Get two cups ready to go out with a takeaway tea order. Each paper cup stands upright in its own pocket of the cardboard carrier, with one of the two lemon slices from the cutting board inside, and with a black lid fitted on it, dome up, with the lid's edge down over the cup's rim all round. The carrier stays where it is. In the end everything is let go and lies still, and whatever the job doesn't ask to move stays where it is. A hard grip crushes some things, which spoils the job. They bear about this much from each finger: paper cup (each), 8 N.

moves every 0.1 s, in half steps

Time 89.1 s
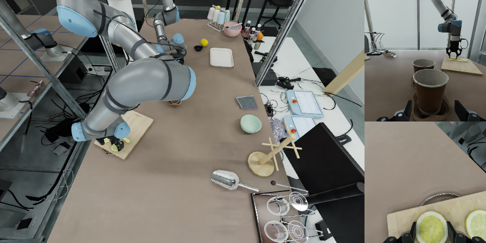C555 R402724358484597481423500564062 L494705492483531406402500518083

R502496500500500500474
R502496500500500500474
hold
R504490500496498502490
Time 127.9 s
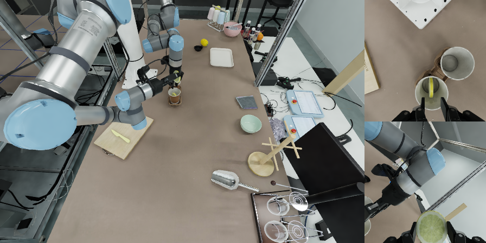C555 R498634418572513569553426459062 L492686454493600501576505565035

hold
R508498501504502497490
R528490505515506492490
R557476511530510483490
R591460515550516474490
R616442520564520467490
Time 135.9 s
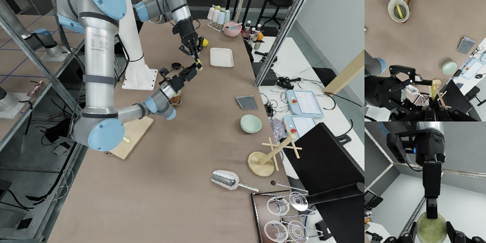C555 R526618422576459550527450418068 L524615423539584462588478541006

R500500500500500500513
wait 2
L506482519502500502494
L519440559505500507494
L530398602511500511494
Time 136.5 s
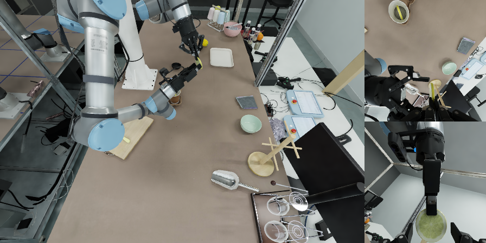C555 R526618422576459550527450418075 L525612425538584462589479541006

L532390617511500511494
L524412598509500509494
L516444566505498507494
L509472539
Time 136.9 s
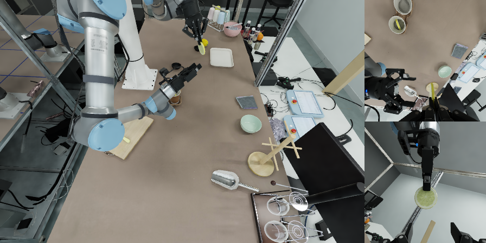C555 R526618422576459550527450418075 L528601436534587465589481541006

L506490521
L505498513
L503502506
L503504504
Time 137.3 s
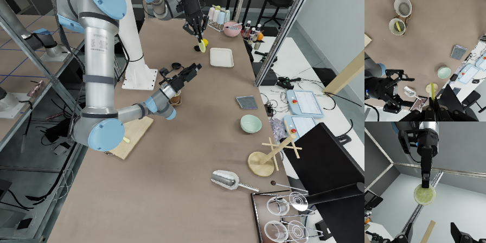C555 R526618422576459550527450418075 L528599438534587465589481541006

L502504502
L502504500
hold
hold
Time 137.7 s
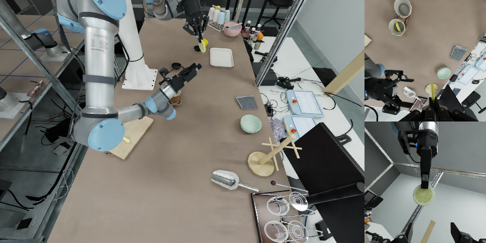C555 R526618422576459550527450418075 L528600438534588466589481541006

hold
L489542511505500505494
L456646545516500520494
L405778601532498538494
L406758595528498538494
L422702579523498529494
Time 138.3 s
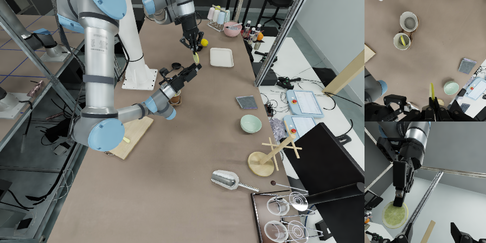C555 R526618422576459550527450418075 L522623446524593474591488540006

L384758623532496538494
L405698599524498531494
L358770656535496543494
L384710627528496534494
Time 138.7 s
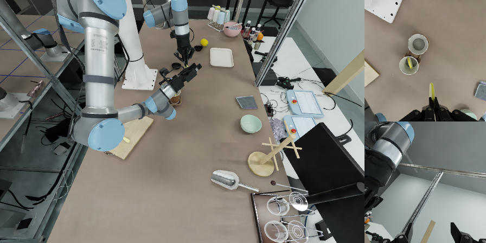C555 R526618422576459550527450418075 L510651460511598486591496541006

L410654598521498525494
L393666620525496529494
L400648615525496527494
L416620595520498521494
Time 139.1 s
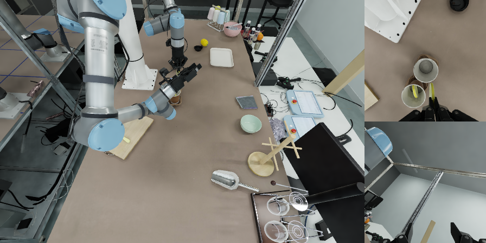C555 R526618422576459550527450418075 L498671474500600496591502542006

L440582567514498514494
L463544538507500509494
L480522518503500504494
L487508508
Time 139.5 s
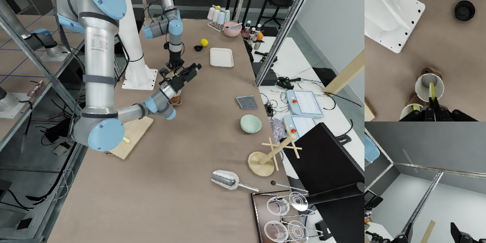C555 R526618422576459550527450418075 L493679480495600500590504543006

L492504503
L494500501
L496500500
hold
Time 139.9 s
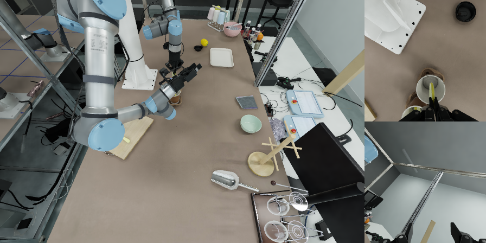C555 R526618422576459550527450418075 L492679480495600501590505543006

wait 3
L502526496
L503586492
L503646492
L502664498
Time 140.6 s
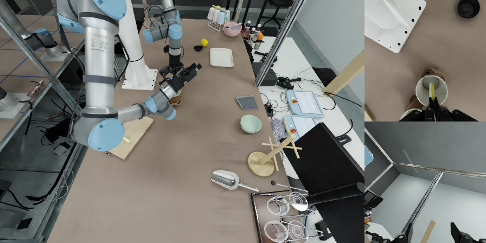C555 R526618422576459550527450418075 L492687479495600500590505543006

L500634500
L500592504
L500552504
L500528502
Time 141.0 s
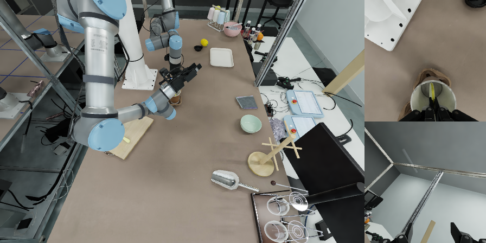C555 R526618422576459550527450418075 L492700479495600500590505543006

L502514502
L502508502
L502504502
hold
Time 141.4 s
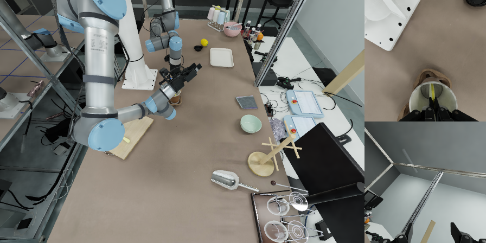C555 R526618422576459550527450418075 L492701480495600500590505543006

hold
hold
L500498500500500500529
L500498500500500500529
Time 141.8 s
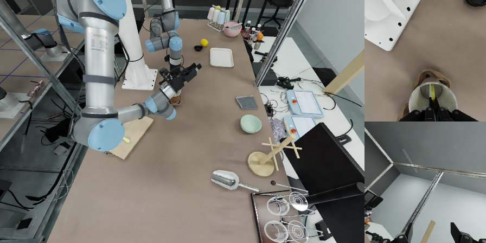C555 R526618422576459550527450418075 L492701480495600500590505543006

L500498500500500500529
L500498500500500500529
L500498498500500500517
hold
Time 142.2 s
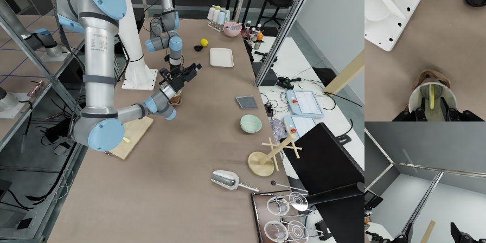C555 R526618422576459550527450418075 L492701480495600501590504543034

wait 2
L500466496
L500410498
L500380500
L502392500
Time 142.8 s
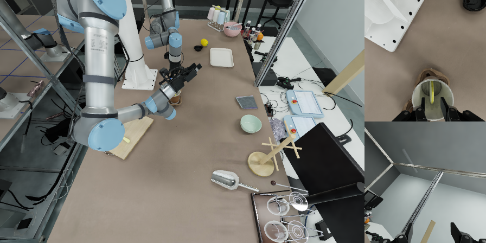C555 R526618422576459550527450418075 L492694479495600501590504543034

L502422500
L502456500
L502478500
L502488500
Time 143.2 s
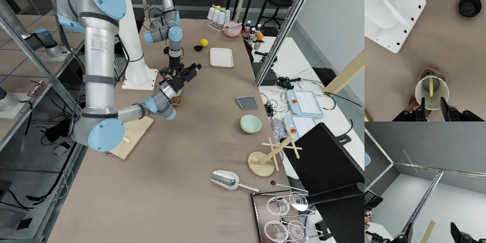C555 R526618422576459550527450418075 L492687480495600501590504543034

L502494500
L502496500
hold
hold
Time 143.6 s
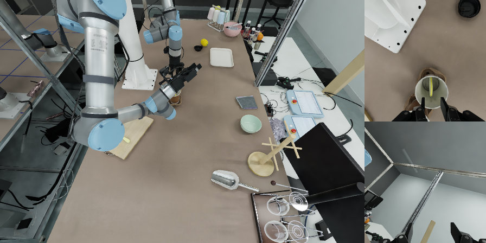C555 R526618422576459550527450418075 L492686480495600501590505543034

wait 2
L508514549502504502500
L523532642507514509500
L529540691508518513500
L526536672509516511500
L517524625505512509500
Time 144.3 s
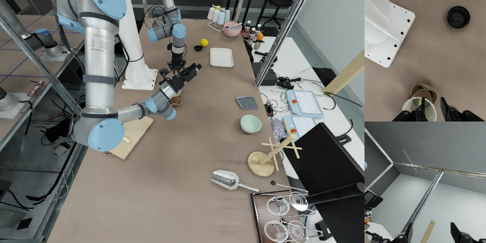C555 R526618422576459550527450418075 L495689496491600503592507537034

L509514574503506504500
L503508539
L502506520
L501504510
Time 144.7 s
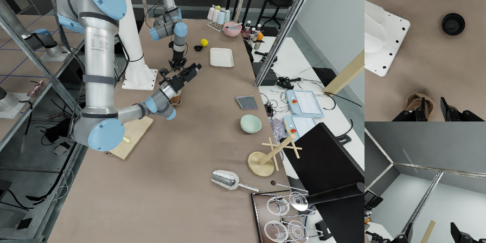C555 R526618422576459550527450418075 L496690503490599504593508536034

L501504506
hold
hold
hold
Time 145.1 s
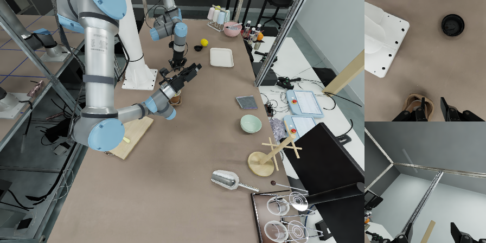C555 R526618422576459550527450418075 L496691504490599505593508536034

hold
L503508510500504500500
L511530546498512498500
L521560597495522495500
L529588659493534493500
L535602714491546491500
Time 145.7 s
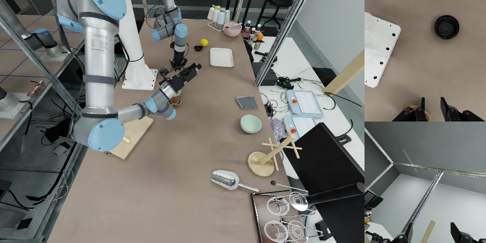C555 R526618422576459550527450418075 L498697514491600504596507528034

L527582680493538493500
L525576707493544491500
L520562720493546491500
L516550732493548489500
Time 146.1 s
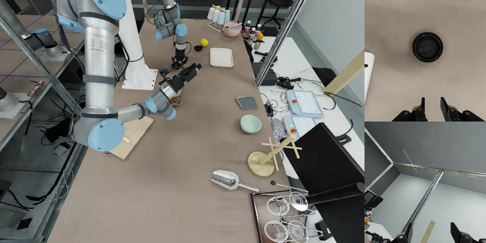C555 R526618422576459550527450418075 L501707539495600502599504510034

L510534719493544489500
L505518676495536491500
L502506619497524494500
L502500569498516496500
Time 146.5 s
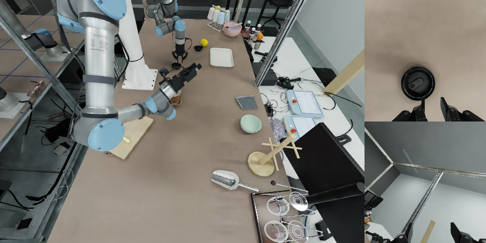C555 R526618422576459550527450418075 L502711561499600501600501495034

L500498534498508498500
L500498516
L501498506
hold
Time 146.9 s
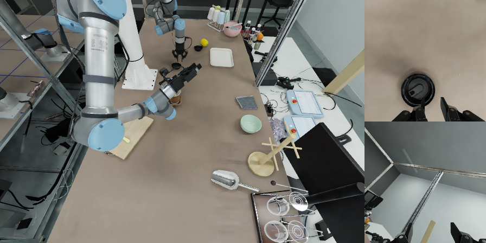C555 R526618422576459550527450418075 L502711564500600501600500492034

hold
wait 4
L502532500
L503588504
L505618509
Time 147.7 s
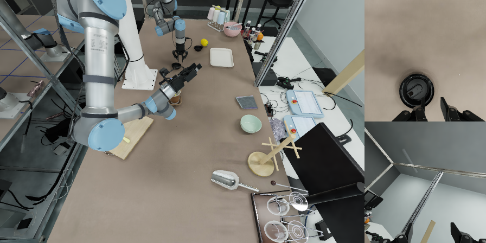C555 R526618422576459550527450418075 L503714564500600500600500492034

L503608508
L501580508
L499548508
L497526506
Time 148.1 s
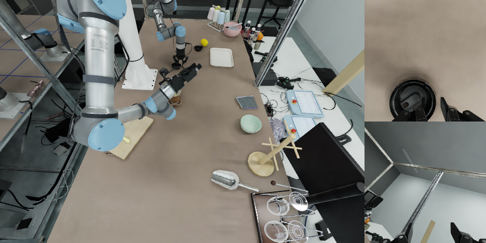C555 R526618422576459550527450418075 L504724565500600500600500492034

L496514503
L496508502
hold
hold
